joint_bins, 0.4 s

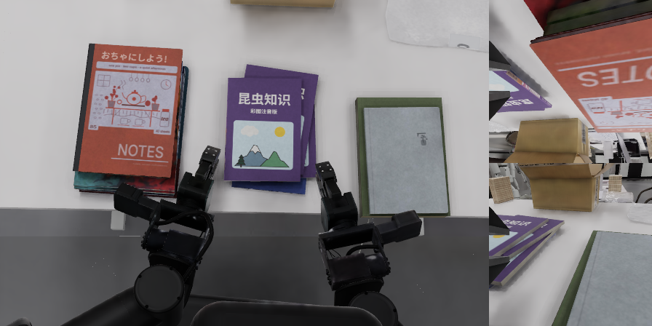R joints 12 -25 42 -102 -106 -28 -10, 373 -97 67, 84 26 -47, -45 -15 -88, 23. L joints 5 31 -52 -104 114 -41 10, 384 116 65, 85 -18 -49, 48 -11 87, 22. Camera 138 31 1152, 22 2 -98, 9 -100 0

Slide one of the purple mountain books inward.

121 133 130 134 128 131 123 52 129 126 128 129 127 126 127 51
